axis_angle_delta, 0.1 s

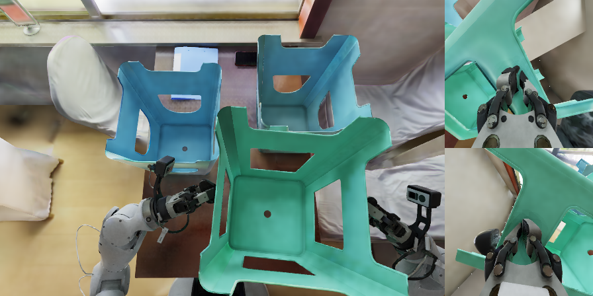R 363 -343 590, 53 78 33, 43 9 -90, 0. L 397 7 586, 29 -91 28, -45 13 88, 0. Camera 303 -13 1205, 31 0 -95, 0 -100 0

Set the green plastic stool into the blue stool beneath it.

right position: 1.4 -0.1 4.7; rotation: -0.95 -0.15 -0.26 1.6
left position: 1.7 -1.7 5.2; rotation: -0.89 0.22 0.40 2.7
